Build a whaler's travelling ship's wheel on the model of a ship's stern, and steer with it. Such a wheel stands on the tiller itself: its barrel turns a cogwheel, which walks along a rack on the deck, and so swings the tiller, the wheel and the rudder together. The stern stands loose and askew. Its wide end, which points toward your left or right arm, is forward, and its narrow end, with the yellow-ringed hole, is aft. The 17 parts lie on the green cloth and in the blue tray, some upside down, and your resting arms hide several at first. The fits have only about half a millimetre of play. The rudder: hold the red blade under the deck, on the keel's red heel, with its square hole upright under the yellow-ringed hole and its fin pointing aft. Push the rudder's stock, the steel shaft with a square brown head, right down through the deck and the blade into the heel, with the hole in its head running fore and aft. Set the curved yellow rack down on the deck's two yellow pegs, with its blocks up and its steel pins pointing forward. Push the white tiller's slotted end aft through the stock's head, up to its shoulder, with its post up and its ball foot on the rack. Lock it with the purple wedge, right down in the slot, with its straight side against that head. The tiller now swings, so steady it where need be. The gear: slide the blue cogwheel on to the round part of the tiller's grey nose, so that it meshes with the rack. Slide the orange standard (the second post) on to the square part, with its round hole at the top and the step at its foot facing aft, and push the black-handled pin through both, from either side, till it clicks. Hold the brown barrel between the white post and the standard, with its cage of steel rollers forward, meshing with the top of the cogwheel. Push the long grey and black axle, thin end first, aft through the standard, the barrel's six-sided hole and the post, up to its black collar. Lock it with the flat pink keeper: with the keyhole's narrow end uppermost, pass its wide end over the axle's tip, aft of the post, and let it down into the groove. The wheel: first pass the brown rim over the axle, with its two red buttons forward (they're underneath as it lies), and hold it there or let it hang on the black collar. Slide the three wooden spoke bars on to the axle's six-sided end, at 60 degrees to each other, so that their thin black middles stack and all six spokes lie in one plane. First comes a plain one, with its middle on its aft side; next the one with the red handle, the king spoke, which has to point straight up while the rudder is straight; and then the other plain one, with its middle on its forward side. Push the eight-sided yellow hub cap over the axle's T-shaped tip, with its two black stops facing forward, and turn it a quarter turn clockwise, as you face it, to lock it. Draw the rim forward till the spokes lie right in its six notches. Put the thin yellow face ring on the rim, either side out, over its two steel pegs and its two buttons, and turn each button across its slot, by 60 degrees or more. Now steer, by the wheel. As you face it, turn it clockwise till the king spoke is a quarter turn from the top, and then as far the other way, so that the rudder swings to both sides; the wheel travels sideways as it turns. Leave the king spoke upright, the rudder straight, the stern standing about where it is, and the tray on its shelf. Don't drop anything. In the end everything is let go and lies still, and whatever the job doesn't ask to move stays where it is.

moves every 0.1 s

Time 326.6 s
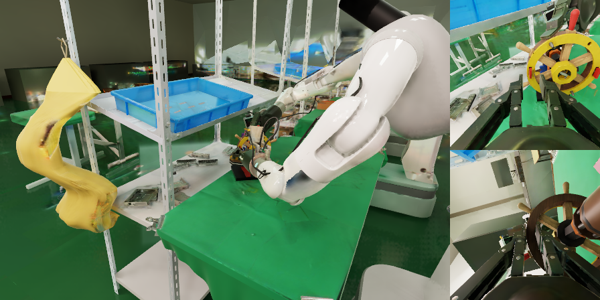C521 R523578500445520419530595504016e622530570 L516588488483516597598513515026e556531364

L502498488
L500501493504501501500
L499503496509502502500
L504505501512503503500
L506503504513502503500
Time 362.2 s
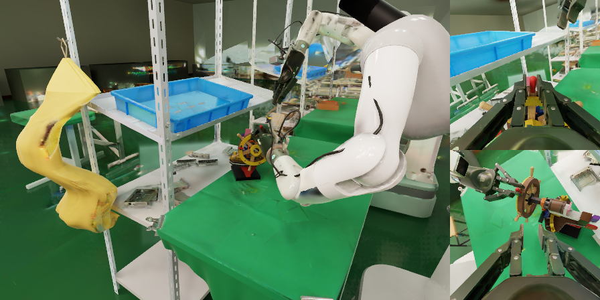C521 R554551528459575449448527581024e647480581 L534570504489491599598515512016e569547366

L492498498500500492500
L493499498500500492500
L492499498500500491500
L494499499500500495500
L496499499500500496500
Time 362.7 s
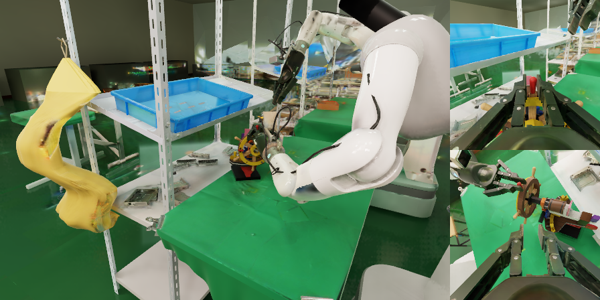C521 R554551528459575449448527581024e647480581 L531569503489492599599502512016e567545366

L495500498500500494500
L496500499500500496500
L498500499
hold
hold
hold
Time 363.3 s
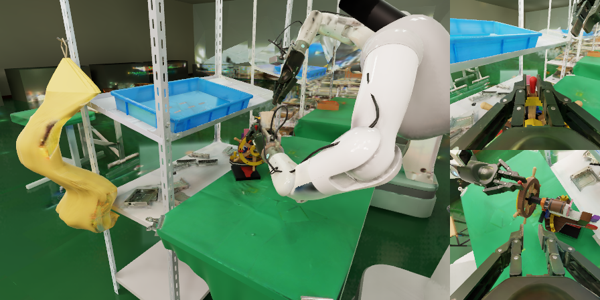C521 R554551528459575449448527581024e647480581 L530569503488493599599498511016e566544365

L499500500500500500512
L499500500500500500512
L500500500500500500508
hold
hold
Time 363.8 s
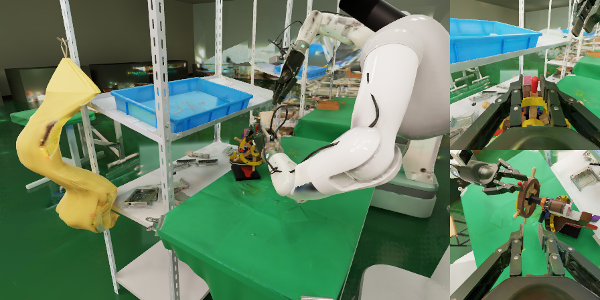C521 R554551528459575449448527581024e647480581 L530570503488493599599498511026e566544365

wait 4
L501500491
L502501481
L502502475
L502502474
L502501475
